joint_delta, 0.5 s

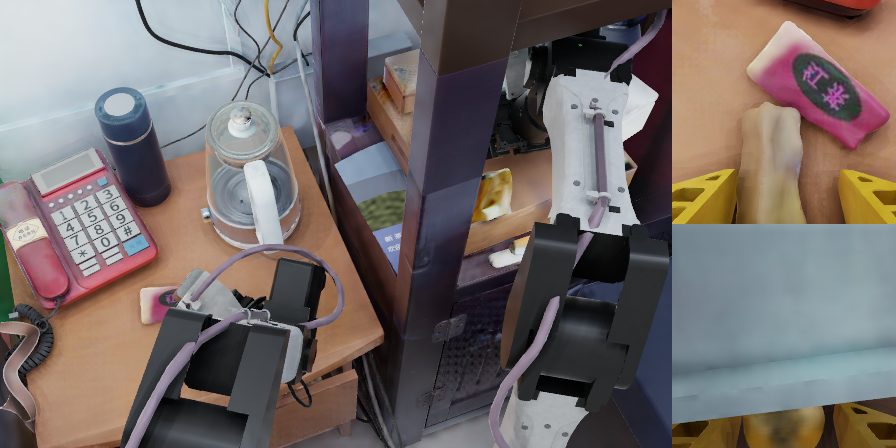R joints -30 106 100 -59 -10 -20, 399 -346 197, 45 -5 -89, -13 -99 -1, 46. L joints -32 111 48 -3 -48 -60, 367 67 13, 62 49 -61, 62 -78 1, 50. Camera -98 55 916, 52 -19 -83, -34 -94 0

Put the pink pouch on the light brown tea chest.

R500500500500501500499 L510501482509505506491
